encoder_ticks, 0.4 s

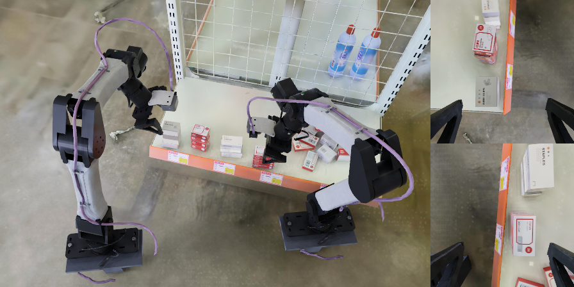R joints 19 72 52 -58 -18 -53, 205 -184 136, 8 35 -93, 96 -26 -2, 88. L joints -18 109 94 -75 30 87, 318 119 170, -14 -48 -87, -96 27 1, 89. Camera -377 32 1050, 56 -6 -83, -10 -99 0
2267,2868,2637,1384,1842,1439,88,1845,3288,3121,1198,2391,3041,89

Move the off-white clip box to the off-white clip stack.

2267,2865,2651,1373,1843,1438,89,1843,3294,3135,1188,2387,3047,90
